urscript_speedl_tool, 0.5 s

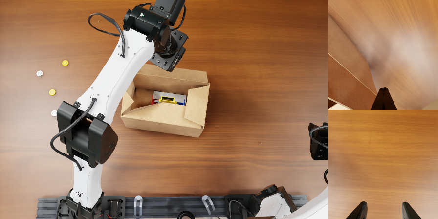R 409 705 174, -3 64 77, 100 1 3, 35. L 42 701 374, 36 92 17, 52 -34 78, 0. Camera 896, 0 95 30, 100 0 0

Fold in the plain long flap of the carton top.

speedl(in_tool([0.000, 0.000, 0.000, 0.00, 0.00, 0.00]), a=5) # right
rq_move(157) # right
speedl(in_tool([0.006, -0.010, 0.014, 0.00, 0.00, 0.00]), a=5) # left
rq_move(255) # left
